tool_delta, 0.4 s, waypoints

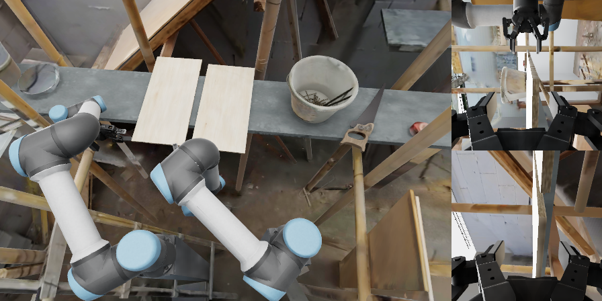R -246 1047 541, -29 -2 96, 0 100 3, 60. L -493 1042 618, 99 0 -12, 0 100 2, 60. Camera 1049, -2 89 45, 100 2 0

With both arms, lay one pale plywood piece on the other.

R499511549500500500467 L500516549500500500467
